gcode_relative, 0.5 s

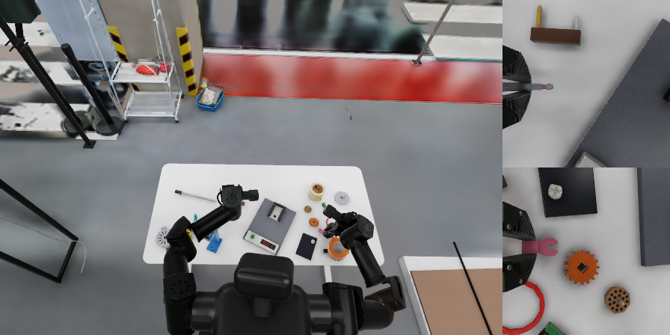R 432 -357 26, 17 29 -94, 86 -50 0, 15. L 513 120 48, 2 0 -100, -99 -13 -2, 11. Camera -109 45 1399, 56 -1 -83, 2 -100 2

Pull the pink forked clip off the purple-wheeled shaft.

T1 G91 G1 X0.0 Y0.0 Z0.0 A0.0 B0.0 C0.0 S0.0
T2 G91 G1 X0.9 Y2.6 Z-15.9 A1.9 B1.3 C0.6 S0.0
